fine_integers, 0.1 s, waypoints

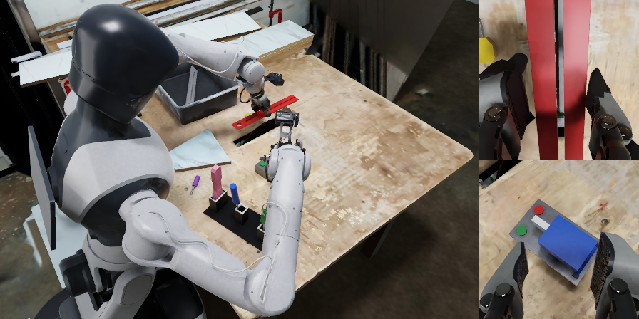R 502 -85 222, 52 67 -53, 79 -62 0, 53. L 620 220 102, 34 2 -94, 10 -100 2, 44. Camera -51 -719 1037, 35 59 -73, 86 -51 0
50183,-8504,22170,-21860,-10667,-12082,5333,62046,22043,10180,30902,1530,5367,4351

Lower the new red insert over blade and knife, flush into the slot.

50185,-8506,22169,-21840,-10669,-12065,5216,62145,22336,8906,31039,1524,5505,0
